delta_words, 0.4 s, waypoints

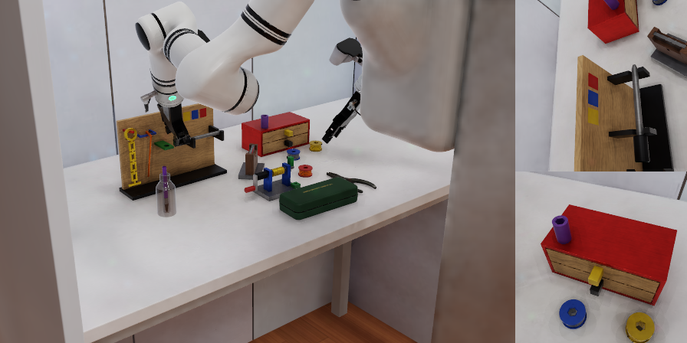R 180 529 1495, -45 85 28, 52 0 86, 43. L -170 450 1269, -6 77 63, 51 57 -65, 28. Camera 578, 0 39 92, 100 0 0

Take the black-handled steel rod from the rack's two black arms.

R right 0 tipaway 0 close 1 L right 9 down 13 away 19 tipaway 0 close 1
